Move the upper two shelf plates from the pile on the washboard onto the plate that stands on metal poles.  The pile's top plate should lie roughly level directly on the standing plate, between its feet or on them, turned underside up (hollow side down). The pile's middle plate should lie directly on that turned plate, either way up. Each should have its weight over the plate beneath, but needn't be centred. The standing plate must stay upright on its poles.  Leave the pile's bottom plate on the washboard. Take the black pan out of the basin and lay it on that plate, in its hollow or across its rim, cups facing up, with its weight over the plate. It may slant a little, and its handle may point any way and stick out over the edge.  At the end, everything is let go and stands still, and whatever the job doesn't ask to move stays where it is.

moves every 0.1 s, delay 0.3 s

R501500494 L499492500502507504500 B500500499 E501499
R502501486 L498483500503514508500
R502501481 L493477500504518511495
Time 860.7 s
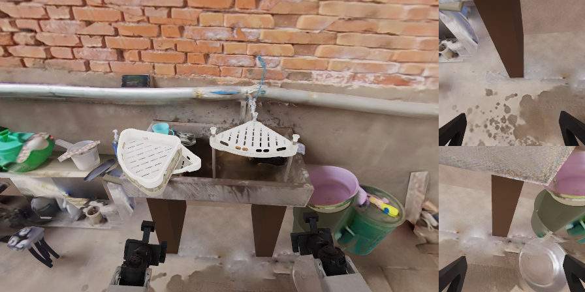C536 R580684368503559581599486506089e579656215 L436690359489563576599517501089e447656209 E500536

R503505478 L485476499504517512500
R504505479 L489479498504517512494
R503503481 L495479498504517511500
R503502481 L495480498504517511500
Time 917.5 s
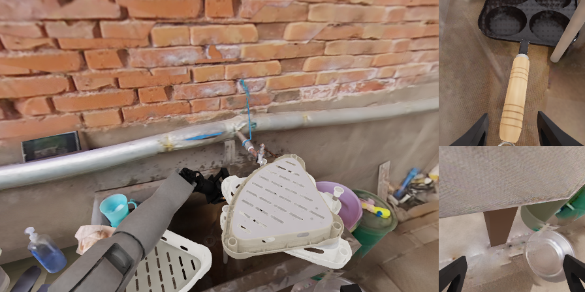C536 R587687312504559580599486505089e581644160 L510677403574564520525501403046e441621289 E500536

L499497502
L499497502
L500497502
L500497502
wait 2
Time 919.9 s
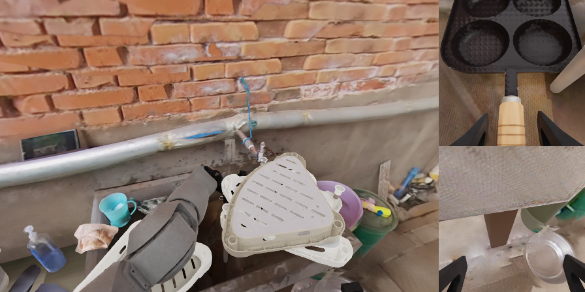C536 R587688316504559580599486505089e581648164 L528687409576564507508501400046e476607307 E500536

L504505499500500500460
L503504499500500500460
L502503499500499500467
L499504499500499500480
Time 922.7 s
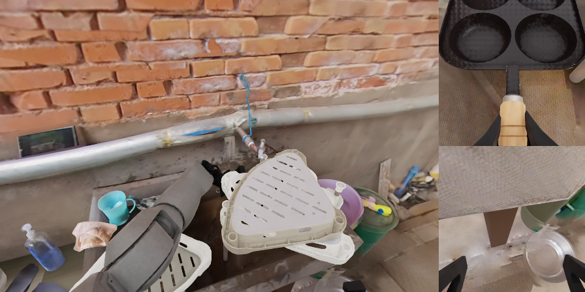C536 R588680313504559581599486506089e584642161 L523676412572567518509517402020e464608300 E500536

L500500500500500500490 B500500500
L500500500500500500490
L497502501
L500494503
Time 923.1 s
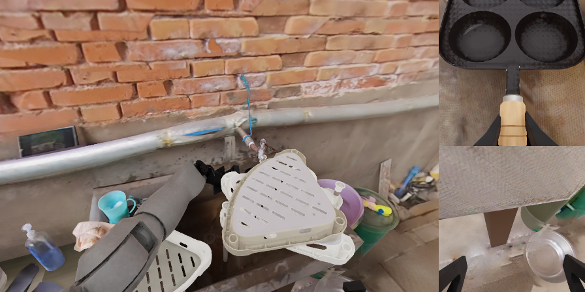C536 R588680313504559581599486506089e584642161 L519673414569566528508532406020e455612297 E500536

L499493504
L498489504506497499490
L497485504511494497490
L497486501511494495490
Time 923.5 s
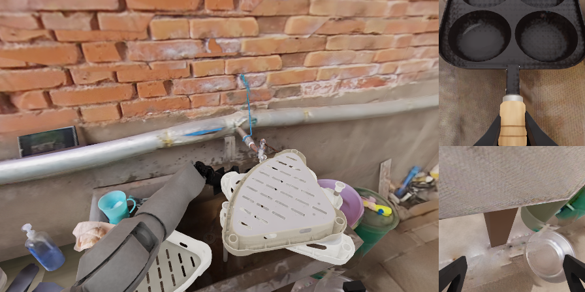C536 R588680313504559581599486506089e584642161 L518674414570566527509529405020e453614296 E500536

L494486499508497496490
L495485500507498500490
L497481502508498501490
L497479503508497500490
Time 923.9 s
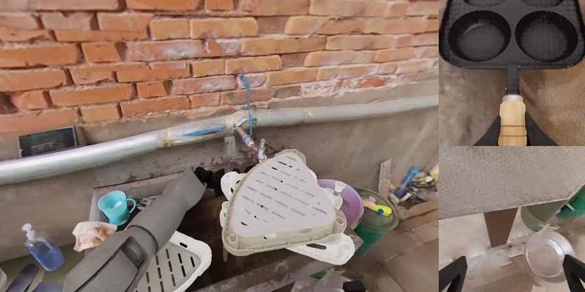C536 R588680313504559581599486506089e584642161 L519673413570560539516540410020e448619291 E500536

L497479503508497500490
L498476503509497500490
L499475503509498500490
L499474502509498500490
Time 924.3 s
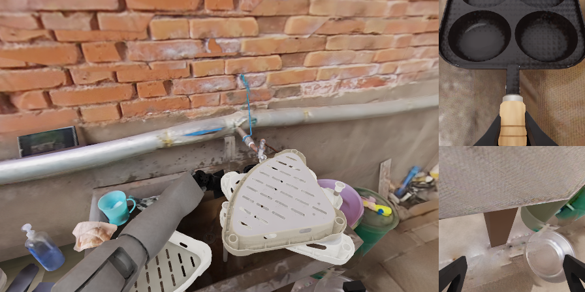C536 R588680313504559581599486506089e584642161 L517671412565560547516549414020e442622287 E500536

L499473502510498500490
L499473503510498499490
L501476503506499498490
L501479506504499497490
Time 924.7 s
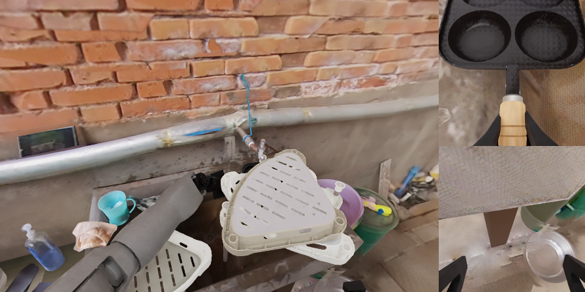C536 R588680313504559581599486506089e584642161 L515668411561558554516558420020e437624284 E500536

L503478507503499497490
L504479507503500497490
L504479507503500497490
L504479507503500497490
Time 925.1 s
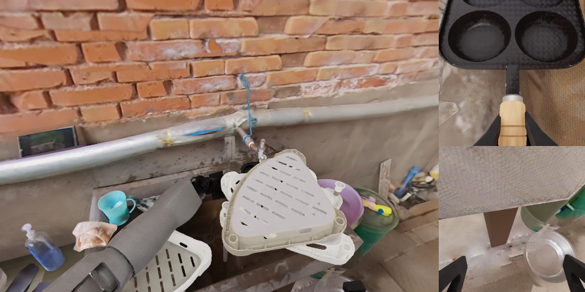C536 R588680313504559581599486506089e584642161 L514668411560558556516559421020e435625283 E500536

L503481507503500497490
L502484506502500498490
L502490503
L501496501
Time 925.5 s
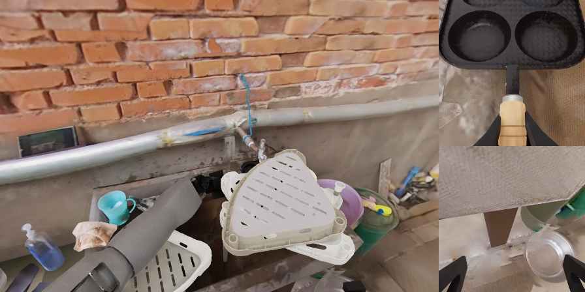C536 R588680313504559581599486506089e584642161 L515664412561555557518561422020e435624283 E500536

hold
hold
hold
L496497494507497502490
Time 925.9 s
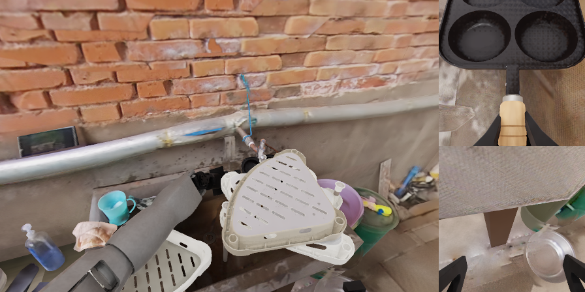C536 R588680313504559581599486506089e584642161 L515663412561555557518561423020e434625282 E500536

L491494488514493505490
L481494479514493504490
L469502473509493504490
L467504480506494504490
L464500484505494503490
L465494483504495502490
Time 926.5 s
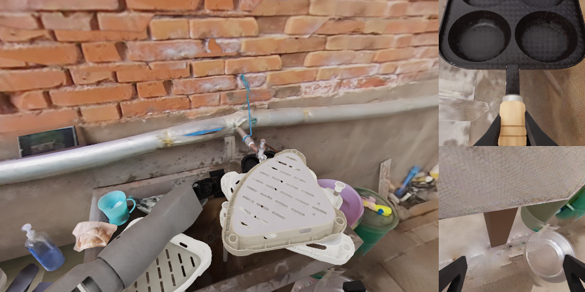C536 R589680313504559581599486506089e584642161 L510659405553546572521574437020e426628274 E500536

L472490483504496500490
L471494481501496500490
L468497479500495499490
L471497480500496499490
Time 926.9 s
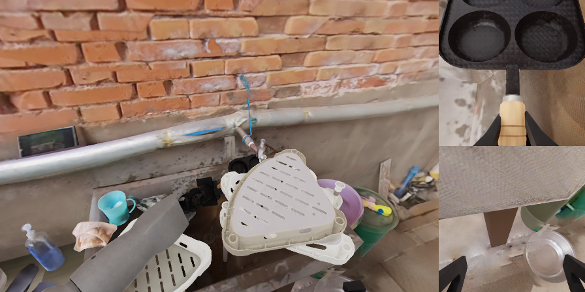C536 R588680313504559581599486506089e584642161 L499657399547544577524577441020e415629265 E500536

L469497480498496499490
L466496480496496498490
L471493481496497497490
L473493479494496496490
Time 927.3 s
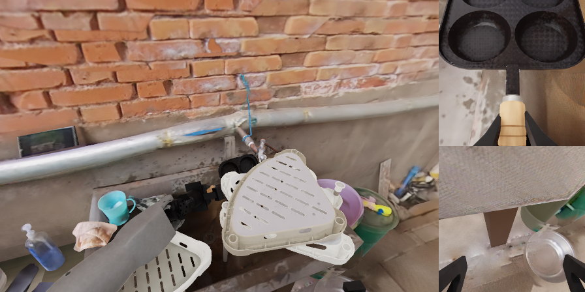C536 R589680313504559581599486506089e584642161 L490656393544544578529575441020e408629258 E500536

L470495476491495495490
L475495478492497495490
L477495476490497494490
L473495475487494493490
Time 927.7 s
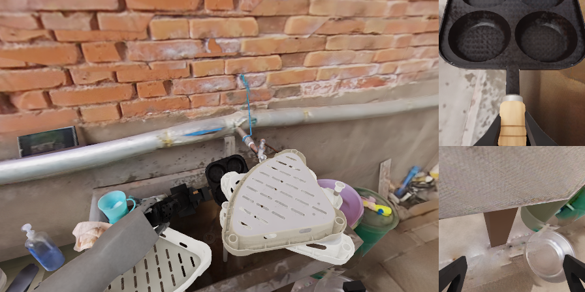C536 R589680313504559581599486506089e584642161 L479651384544548576540566436020e399627249 E500536

L480495481492496495490
L482495478492496494490
L479495474488494491490
L479492467486493490490
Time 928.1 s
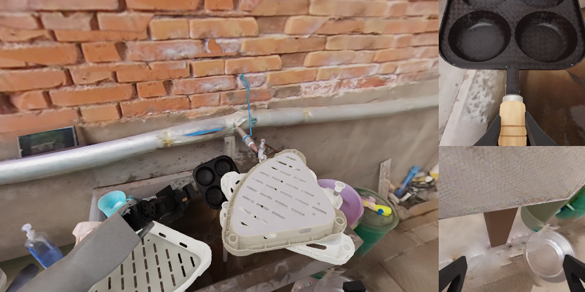C536 R589680313504559581599486506089e584642161 L470649376544554572550552431020e393626242 E500536

L477492466487493492490
L484497475492495495490
L488498474493495496490
L488497469491494494490
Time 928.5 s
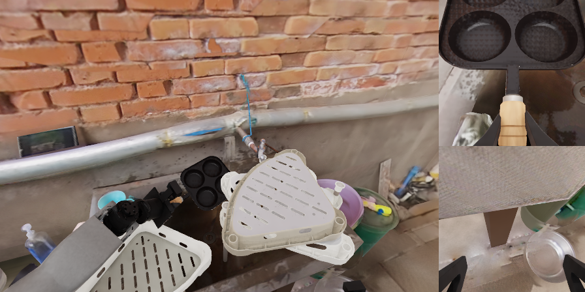C536 R589680313504559581599486506089e584642161 L463644367545558568563533430020e389625235 E500536

L489494469492495494490
L488495468494494495490
L486497465493493496490
L489497466494494496490e488490471
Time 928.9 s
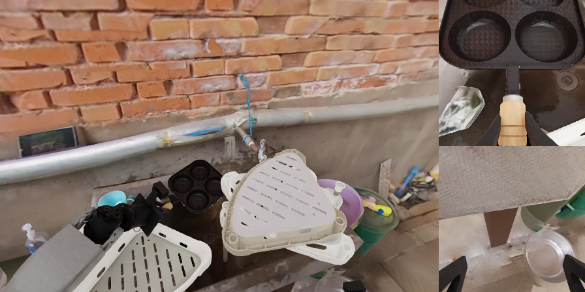C536 R589680313504559581599486506089e584642161 L458641357544561566573519434020e386624224 E500536

L492500464494495497490e487487470
L489498463494495498490
L488496468496494498490
L492499466496495498490
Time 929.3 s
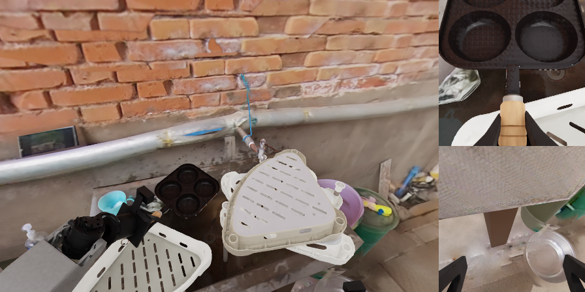C536 R589680313504559581599486506089e584642161 L454639346541564565580510440020e384623214 E500536

L495502460495495498490e487481466
L496502463495496498490e482474470
L493502463496497500490
L490499463498496501490
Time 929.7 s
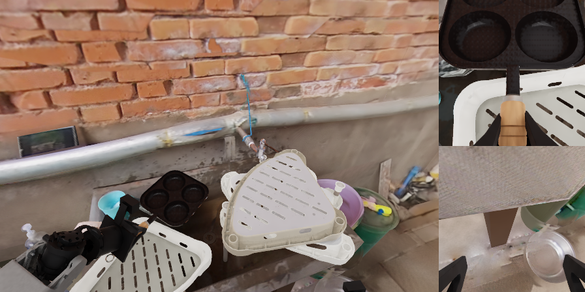C536 R589680313504559581599486506089e584642161 L448636335535566567586505450020e382620203 E500536

L492502466498495500490e491478466
L496507459496496499490e489472463
L495507455496497500490e490469460
L492503461498497501490e492470462
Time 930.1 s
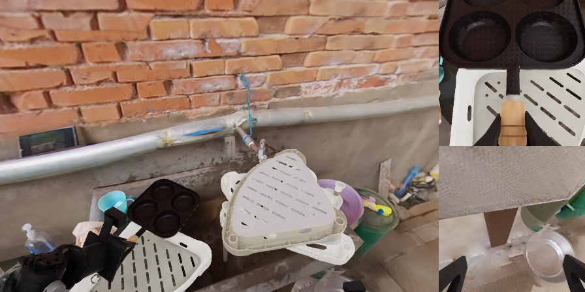C536 R589680313504559581599486506089e584642161 L444636322530568567590502457020e378613190 E500536

L492505457498496501490e497471456
L492508451497496501490e502472449
L493508452497496501490e506475449
L491508452498496502490e512478445
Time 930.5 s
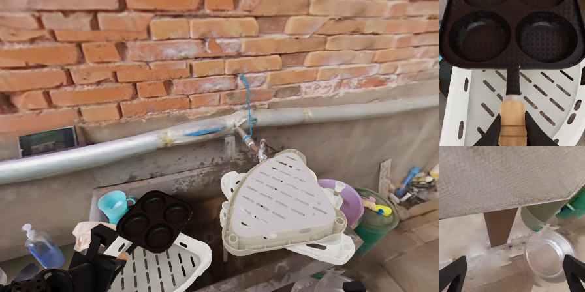C536 R589680313504559581599486506089e584642161 L441636312526570566592503461020e378606179 E500536

L491509454498496502490e517481444
L492509457498497502490e520485447
L494508463498497501490e521489453
L498506475e518495468
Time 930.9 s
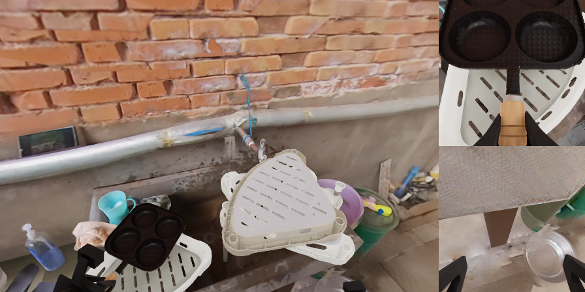C536 R589680313504559581599486506089e584642161 L438638300521572566594505465020e381602166 E500536

L502508489
L503508498
L503508500
L502507500e507506497
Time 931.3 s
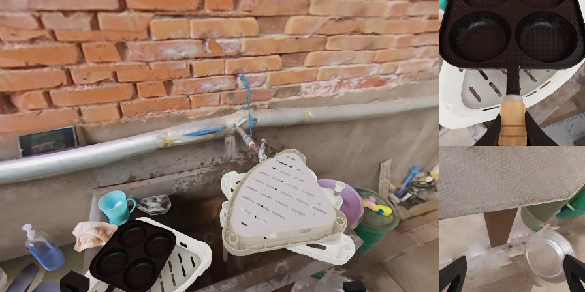C536 R588680313503559581599486506089e584642161 L436642292519573565595504469020e386600156 E500536

L502506501e509507496
L503506501
L503506500
L502504501
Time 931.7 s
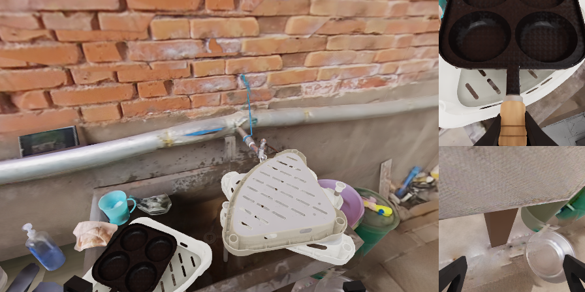C536 R589680313504559581599486506089e584642161 L436645292519574565595504468020e387601155 E500536

L502500501
L503498501e503502498
L503498501e503502498
L503498501
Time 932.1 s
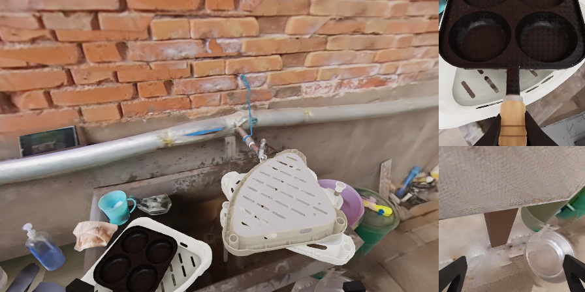C536 R589680313504559581599486506089e584642161 L436647292519574565595504469020e389603154 E500536

L503499499
L503499499
hold
hold
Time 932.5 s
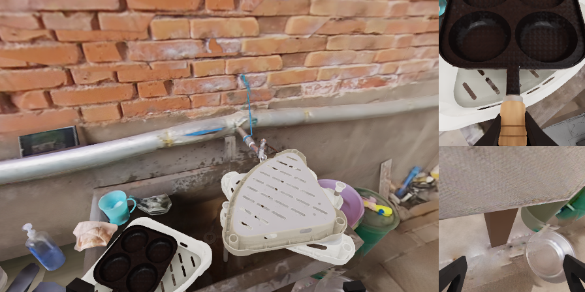C536 R589680313504559581599486506089e584642161 L436647292519573566595504468020e389604154 E500536

hold
hold
hold
hold
